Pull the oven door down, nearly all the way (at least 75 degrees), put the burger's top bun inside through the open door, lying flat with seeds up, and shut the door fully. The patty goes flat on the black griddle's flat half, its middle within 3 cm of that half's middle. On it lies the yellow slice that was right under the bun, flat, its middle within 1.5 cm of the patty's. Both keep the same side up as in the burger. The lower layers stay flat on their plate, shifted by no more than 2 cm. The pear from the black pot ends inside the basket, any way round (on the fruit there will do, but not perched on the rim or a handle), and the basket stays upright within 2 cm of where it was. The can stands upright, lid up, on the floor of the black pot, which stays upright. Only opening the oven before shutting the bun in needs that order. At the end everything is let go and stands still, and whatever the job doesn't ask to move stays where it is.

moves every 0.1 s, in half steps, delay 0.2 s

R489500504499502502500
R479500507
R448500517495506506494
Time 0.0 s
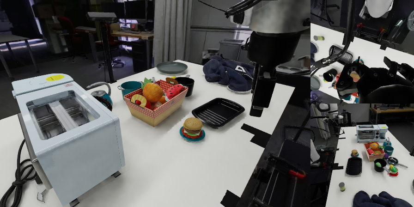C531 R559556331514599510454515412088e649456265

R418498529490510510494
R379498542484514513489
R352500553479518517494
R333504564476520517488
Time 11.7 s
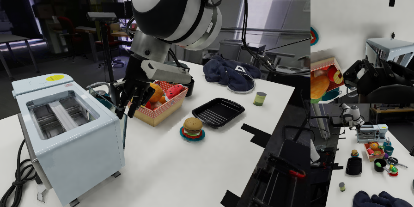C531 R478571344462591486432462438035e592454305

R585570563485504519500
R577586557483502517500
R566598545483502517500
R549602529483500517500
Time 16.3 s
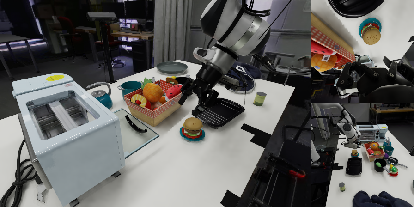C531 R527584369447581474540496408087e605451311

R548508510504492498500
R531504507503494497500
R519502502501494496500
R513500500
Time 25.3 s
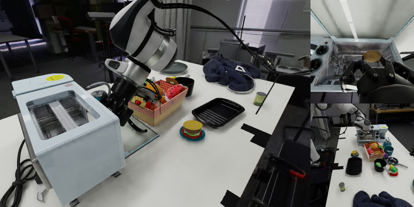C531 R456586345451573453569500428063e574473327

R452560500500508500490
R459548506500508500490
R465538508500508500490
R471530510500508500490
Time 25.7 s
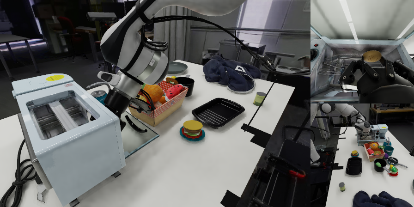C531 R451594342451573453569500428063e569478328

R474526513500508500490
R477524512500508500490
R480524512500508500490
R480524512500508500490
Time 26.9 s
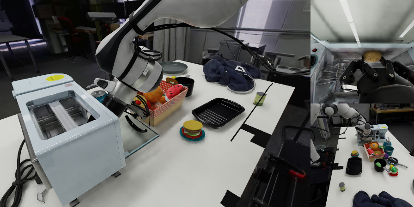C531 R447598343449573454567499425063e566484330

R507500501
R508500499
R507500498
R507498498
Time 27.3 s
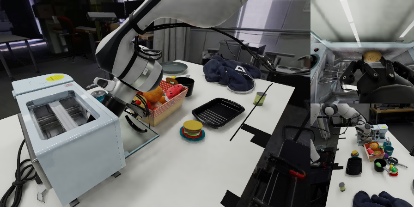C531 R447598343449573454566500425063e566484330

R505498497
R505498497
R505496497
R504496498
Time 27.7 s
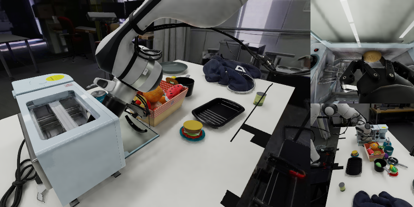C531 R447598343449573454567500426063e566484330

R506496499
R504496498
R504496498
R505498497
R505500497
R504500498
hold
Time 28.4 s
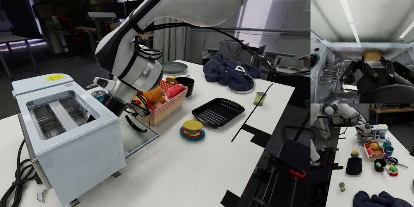C531 R447598343450574455567500426063e566483330

hold
hold
R500500500499500502520
R500500500499500502520
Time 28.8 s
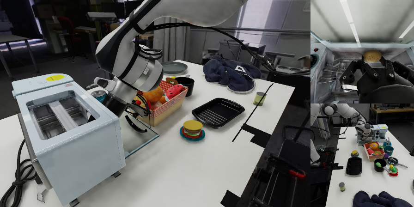C531 R447598343450574454567500426063e566483330

R500500500499500502520
R500498500499500502512
hold
hold
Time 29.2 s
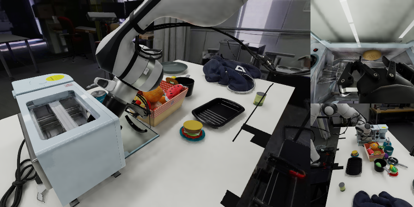C531 R448598343450574454567499426081e566483330

hold
hold
hold
hold
R497498497
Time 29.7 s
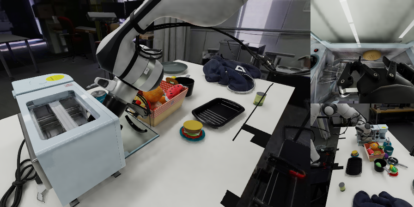C531 R448598343450574454567499426082e566483330

R497498497
R503490503
R509484508
R525460523
R541440535
R559420548500504500506
R573408553500506497506
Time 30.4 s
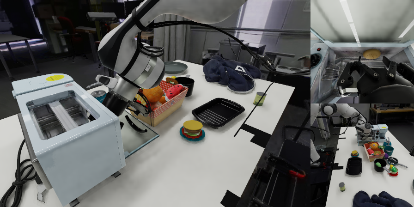C531 R449595345450573454567499426082e568481330

R580426541495516491505
R580448525488526486500
R582474507482542478500
R581490495476552473500
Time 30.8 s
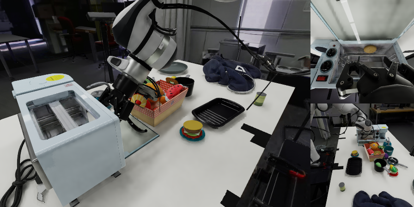C531 R457583353448572455564498423088e576473329

R585496494474560469500
R585496499472566467500
R587494503474568466500
R589492505475570467500
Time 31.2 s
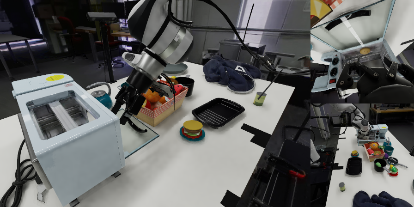C531 R469581352446573457543480412088e582466324

R587492506475570467500
R585492506475570467500
R579498510474570466500
R574502513474572466500
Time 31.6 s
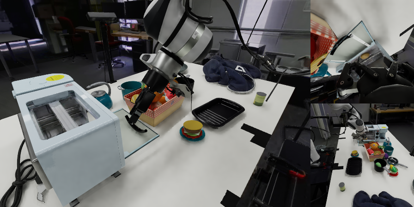C531 R481580352445575463509462408088e589459318

R566512520474572469500
R558520524474572469500
R547530528475566470500
R536536532477562471500
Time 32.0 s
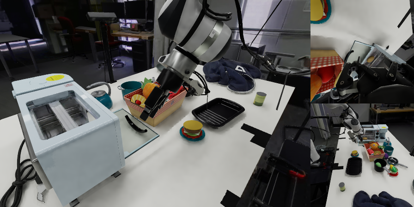C531 R492581353447579469473449418088e594455313

R516552525483552476500
R498568519488542480500
R474584507494528485500
R457596499498518490500
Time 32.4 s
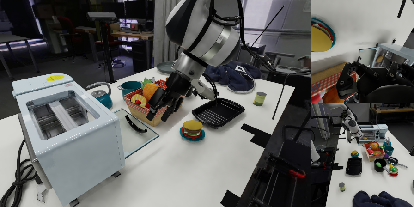C531 R499586356449582473446445437088e594455313

R446592497501512493500
R437582498503508497500
R439566502
R444554506
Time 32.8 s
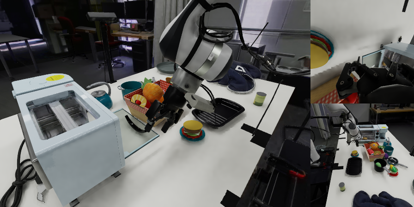C531 R497596353451583474438446443088e589458317

R454540509
R462530513
R469522516
R473518517
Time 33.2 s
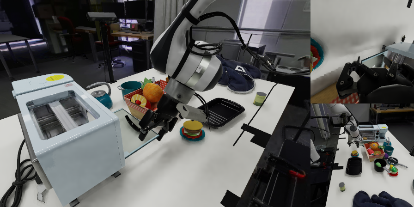C531 R492602351451583474437446444088e584462320

R476516517
R477516515
R481516511
R487512507
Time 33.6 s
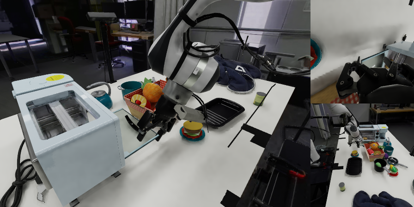C531 R491603352450583475437446444088e582463321

R492508504
hold
hold
R503494500
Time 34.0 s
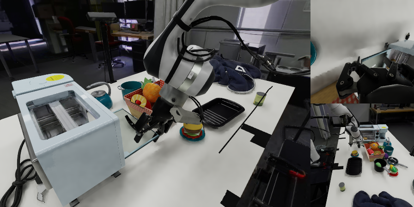C531 R489605353450584477437447444088e580465322

R503494500
R504494498
R504494498
R504494498
R504494498
R504494498
R504494498
R504496498
R504498498
R505498497
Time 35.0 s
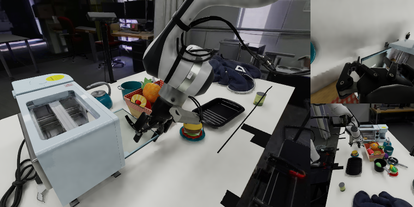C531 R488605353450584477437447443088e580465322

R505500497
R504500498
hold
hold
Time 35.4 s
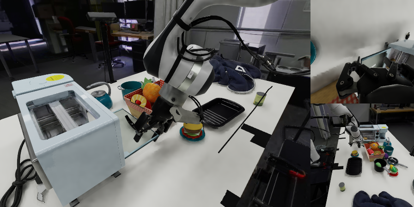C531 R489605353450584477437447443088e580465321

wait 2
R500488500497500500500
R498478499496500502500
R498448496490500510500
R498422493482500516500
R496396492476500524500
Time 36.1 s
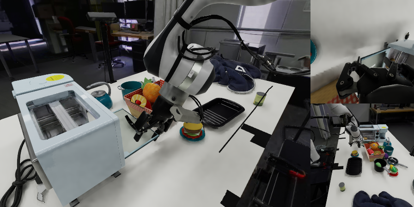C531 R488604353450583477437447443088e582464321

R493380489471500530500
R485372483471498533500
R479372475472498534500
R466382462479498527500
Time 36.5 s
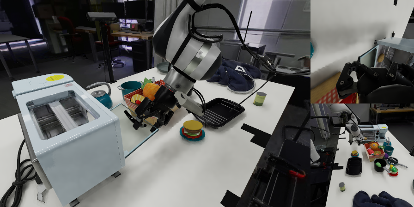C531 R487591352441574468443434451088e587460319

R457392455484498520500
R444404442490498512500
R434414432492498507500
R425428424495498503500
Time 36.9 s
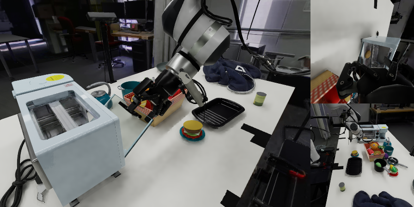C531 R483575349432562461453423458088e593456315

R417438421
R421458429
R426474438
R438486456497504497500
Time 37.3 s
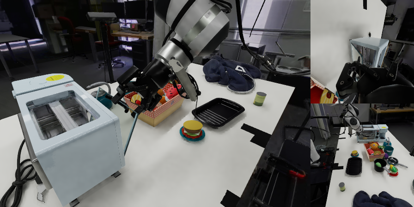C531 R474564339431560459456421458088e595454310

R447494467497504497500
R457500481497504497500
R465502490497504497500
R470506496497504497500
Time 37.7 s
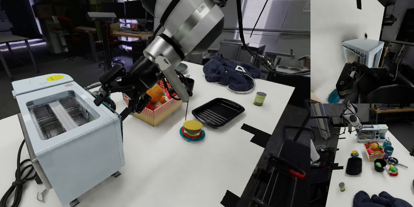C531 R468561331431560459456421458088e594454308

R473506502496504499500
R475508503496504499500
R475508503
R475508503
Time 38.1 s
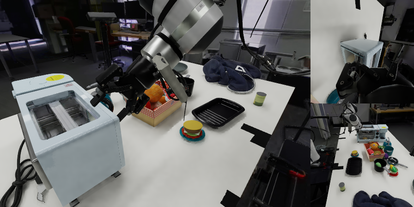C531 R467560330431560459456421458088e593454307

R478508502
R482508503
R489506501
R491504498
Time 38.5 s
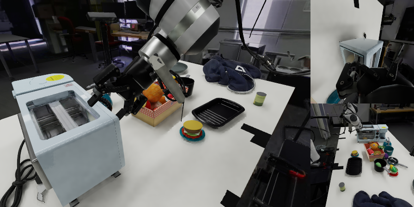C531 R465561330431559459456420460088e592454308

R494502495
R494500495
R495500493
R503494500
R512486504
R541472520504496498500
R568460537508492496500
R607472552521476486500
R637490559533462478500
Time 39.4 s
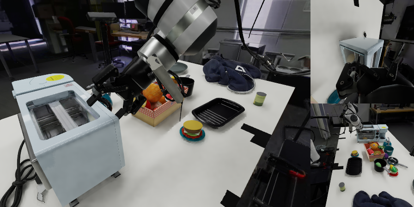C531 R464560332431560460455420459088e592454309

R657514557541452471500
R662530551545446467500
R663540546546444465500
R664542545547442464500
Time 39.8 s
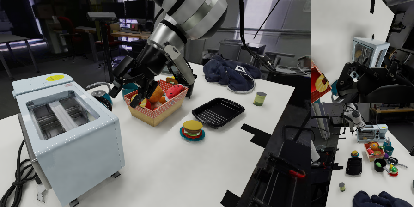C531 R478560343443572461457433439088e597453308

R663542546549442465500
R666540549549440465500
R668540550549438465500
R669540554550438463500
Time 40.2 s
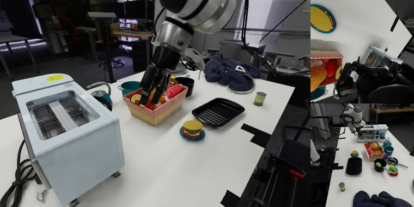C531 R496568352467589470467459415088e600452307

R672550561549440465500
R673560569549442468500
R654572564537456476500
R634578559524470483500
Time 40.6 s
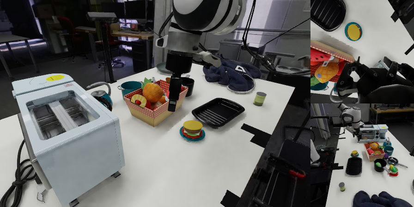C531 R515575361490599487489486402088e602451306

R605566546513482490500
R579554535506488492500
R558536524503490493500
R544524515502492494500
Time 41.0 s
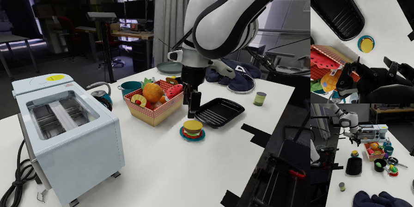C531 R529586369497600499501499400088e603451307

R538512510502492494500
R536506506501492496500
R536502506501494496500
R536502506501494496500
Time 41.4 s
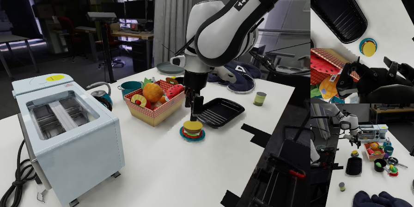C531 R531590371498600499502499400088e602452309

R536502506501494496500
R535502505501494496500
R533502504501494496500
R524500499
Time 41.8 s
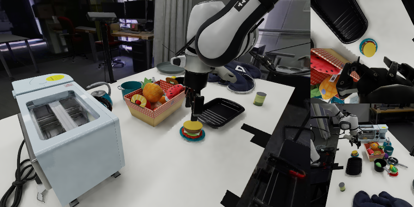C531 R532590372498600499503499400088e602452309

R515496497
R505492497
R503490497
R500492497
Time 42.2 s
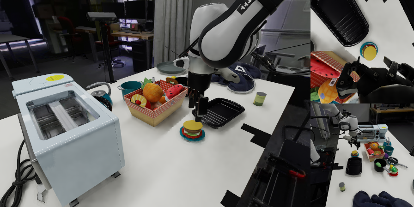C531 R536591372500600499506499400088e602451310

R500496497
hold
hold
R498502499
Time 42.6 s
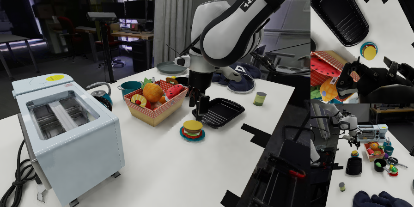C531 R536590372500600500506500400088e603451308

R498502499
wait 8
R496502499
R496514502
R495526503
R493556505
R491582511
R490586512
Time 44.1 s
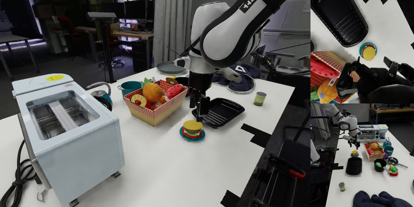C531 R536591371501600499506499400088e602452309

R491582511
R493560512503504503500
R493538515505506504500
R492518517506506502500
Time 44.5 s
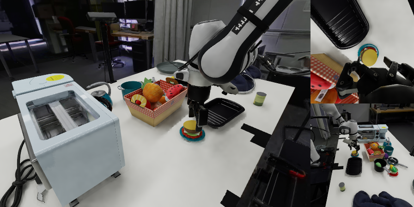C531 R537602370501600498507498400088e598454315

R492506517506504502500
R492502514506504502500
R493502512505504504500
R494504511505504504500
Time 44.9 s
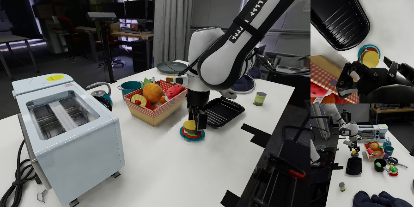C531 R537605371502600498507498400088e596456318

R495504509
R498504506
R499504502
hold
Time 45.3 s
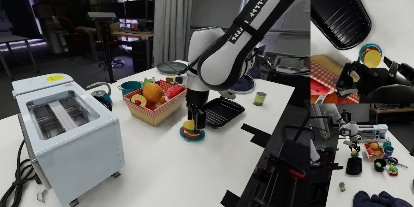C531 R536605372500600500506500400088e596456318

hold
hold
hold
hold
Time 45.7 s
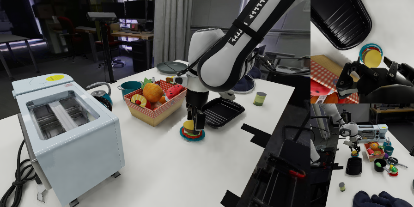C531 R535606372500600500505500400088e595456318

R501498498500500500460
R501498498500500500460
R501498498500500500460
R501498498500500500460
R501498498500500500460
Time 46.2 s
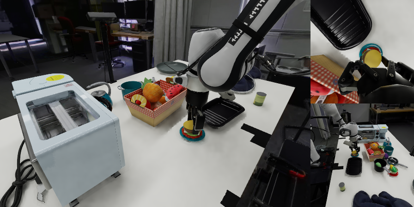C531 R535606372500600500505500400072e595456318

R501498498500500500460
R501498498500500500460
hold
hold
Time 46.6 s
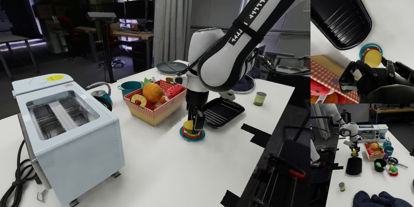C531 R535605372500600500505500400069e595456318

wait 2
R503488497
R505478497
R515454504
R524432512
R551428533
R574432555
R605452577
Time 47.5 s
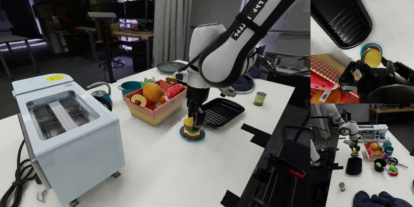C531 R536601374499600501505502400069e598455316

R624472592494498501490
R633486596493498499490
R633494599493498499490
R628496600493496499490
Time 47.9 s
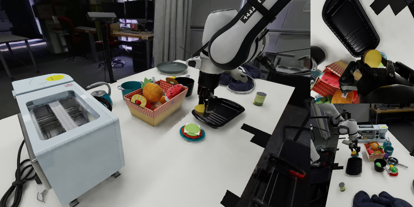C531 R550594386500600503504503400069e604452314

R619496604493496502490
R602510597493496502490
R589526590493496502490
R560554569490496502490
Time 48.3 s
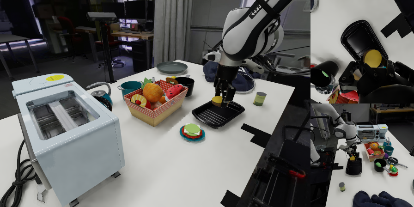C531 R572593401501600503504503400069e608453318

R537576553490496502490
R516588538492496504490
R504594534495496503490
R497582526
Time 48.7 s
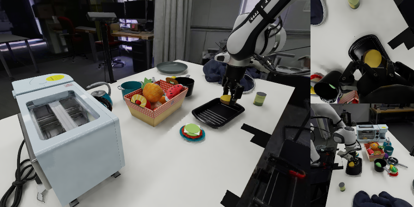C531 R583598410502600501504501400069e608456325

R497566520
R496546517
R495528516
R495516516
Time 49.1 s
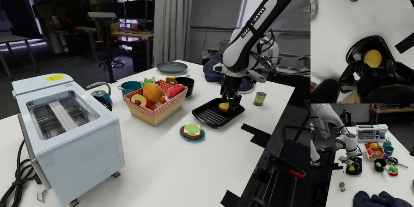C531 R584609411502600500505500400069e606461333

R493510515
R493508515
R494508513
R496508512
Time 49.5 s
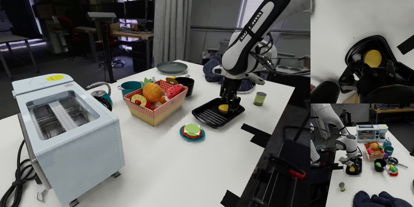C531 R584611412502600500505500400069e605462335

R497508507
R496506505
R497502500
R497500497
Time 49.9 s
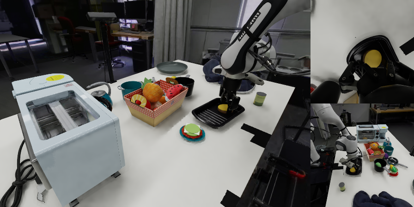C531 R584612413500600500505500400069e605463336

hold
hold
hold
hold
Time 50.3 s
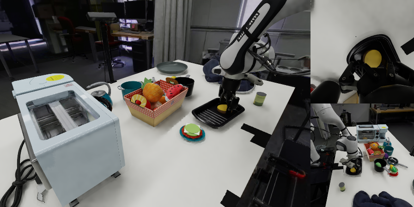C531 R583612413500600499506499400069e605463336

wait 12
R501498498500502500514
R501498498500502500510
R501498498500502500510
hold
